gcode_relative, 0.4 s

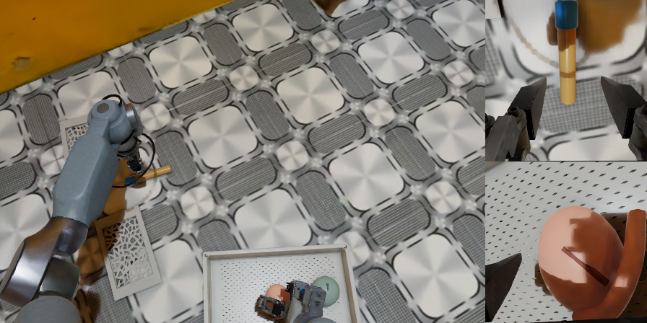R 193 -49 26, 31 27 -91, -5 -95 -29, 100. L 518 385 110, 6 3 -100, 90 43 7, 49. Camera 109 38 1167, 39 4 -92, 11 -99 0

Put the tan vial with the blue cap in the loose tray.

T1 G91 G1 X-15.5 Y-14.7 Z49.6 A-0.1 B-0.2 C-0.1 S101.2
T2 G91 G1 X0.4 Y-4.3 Z-54.6 A-0.4 B-0.2 C-0.4 S45.2
